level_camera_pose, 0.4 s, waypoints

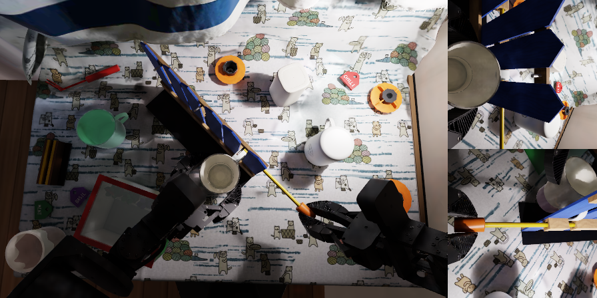R 169 577 -49, -50 84 21, 70 25 67, 20. L -12 554 35, 54 66 52, 70 -1 -72, 80. Camera 691, -1 99 15, 100 1 0
R542644238450584521570525567020 L497639259554566552570499428080

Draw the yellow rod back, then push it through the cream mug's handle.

R543644237451584522570523568016 L497639259554567552570499428040
